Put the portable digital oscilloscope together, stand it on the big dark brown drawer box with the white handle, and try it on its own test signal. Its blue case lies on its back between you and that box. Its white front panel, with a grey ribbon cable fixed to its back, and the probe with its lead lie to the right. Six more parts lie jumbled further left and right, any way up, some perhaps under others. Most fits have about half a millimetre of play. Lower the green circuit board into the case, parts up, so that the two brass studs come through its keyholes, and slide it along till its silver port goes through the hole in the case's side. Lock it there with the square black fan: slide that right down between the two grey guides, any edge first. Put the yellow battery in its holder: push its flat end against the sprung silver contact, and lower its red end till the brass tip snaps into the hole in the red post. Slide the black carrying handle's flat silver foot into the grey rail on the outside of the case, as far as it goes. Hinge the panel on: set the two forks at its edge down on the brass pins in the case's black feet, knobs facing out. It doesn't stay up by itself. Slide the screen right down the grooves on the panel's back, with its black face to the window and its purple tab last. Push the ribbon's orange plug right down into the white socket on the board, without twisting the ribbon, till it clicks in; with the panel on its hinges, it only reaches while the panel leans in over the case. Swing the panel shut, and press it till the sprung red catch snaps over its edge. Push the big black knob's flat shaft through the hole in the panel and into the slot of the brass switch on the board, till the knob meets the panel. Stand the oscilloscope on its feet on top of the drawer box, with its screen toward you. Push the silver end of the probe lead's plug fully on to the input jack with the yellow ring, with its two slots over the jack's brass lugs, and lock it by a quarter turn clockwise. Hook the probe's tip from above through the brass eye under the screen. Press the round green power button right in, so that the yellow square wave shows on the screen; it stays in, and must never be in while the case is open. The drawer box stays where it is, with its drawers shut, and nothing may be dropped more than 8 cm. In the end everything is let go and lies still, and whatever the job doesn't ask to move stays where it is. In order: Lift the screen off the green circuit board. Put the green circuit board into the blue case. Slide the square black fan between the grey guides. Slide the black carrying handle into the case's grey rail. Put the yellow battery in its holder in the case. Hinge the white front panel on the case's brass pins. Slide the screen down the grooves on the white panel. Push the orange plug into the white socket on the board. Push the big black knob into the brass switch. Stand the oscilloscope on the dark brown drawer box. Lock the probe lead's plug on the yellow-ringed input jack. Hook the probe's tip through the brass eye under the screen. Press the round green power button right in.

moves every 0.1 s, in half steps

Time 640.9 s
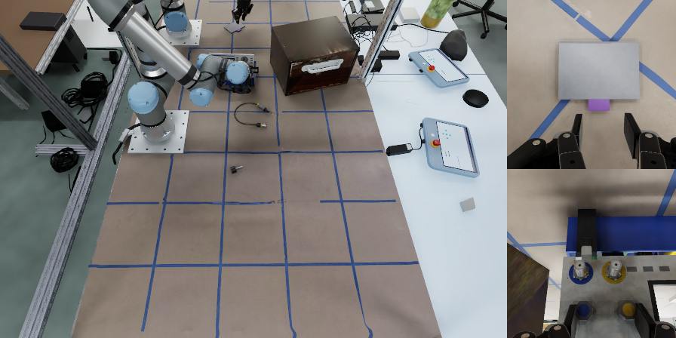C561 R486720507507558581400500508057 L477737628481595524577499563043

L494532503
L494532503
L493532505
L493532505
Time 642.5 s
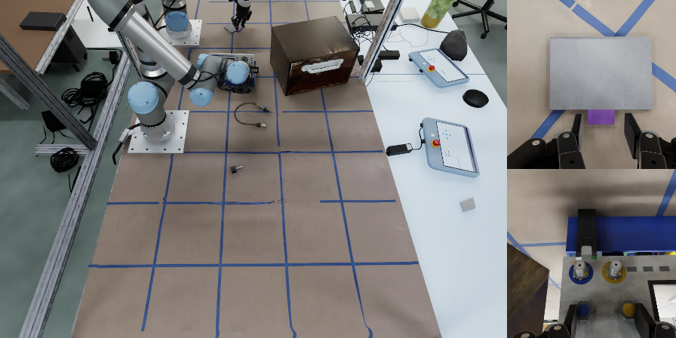C561 R486720507507558581400500508057 L475748630481595524577499563043

L494512503
L494512503
L494510503
L496510503
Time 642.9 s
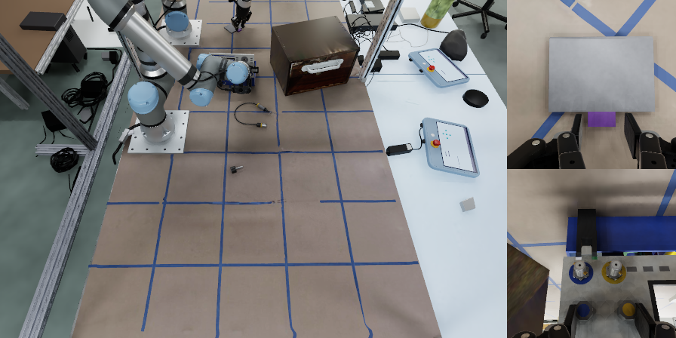C561 R486720507507558581400500508057 L475749630481595524577499563043

L496510503
L496508503
L496508503
L496508503
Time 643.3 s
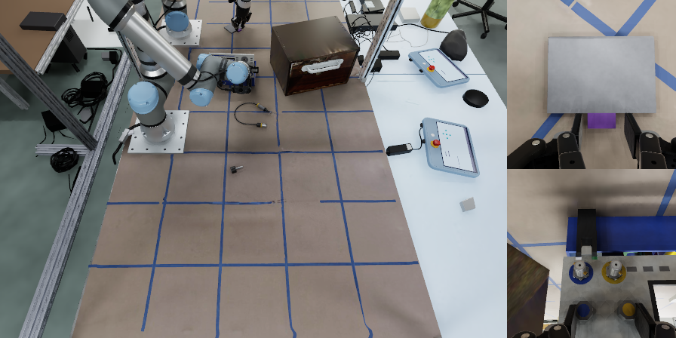C561 R486720507507558581400500508057 L475750630481595524577499563043

L496508503
L496508503
L494508503
L494508503
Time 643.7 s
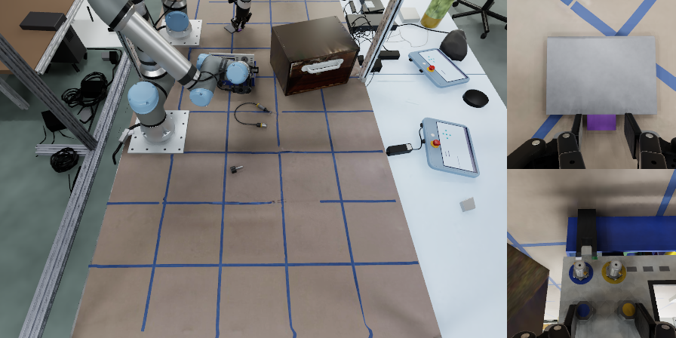C561 R486720507507558581400500508057 L475751630481595524577499563043

L496508503
L496506503
L496504501
L496504501
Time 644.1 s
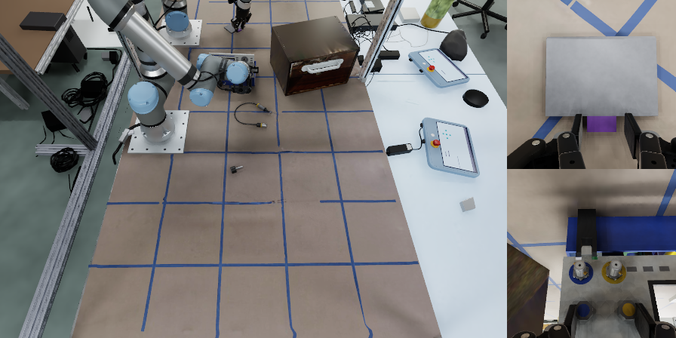C561 R486720507507558581400500508057 L474751631481595524578499563043

hold
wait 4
L500500500498500502460
L500500500498500502460
L500500500498500502460
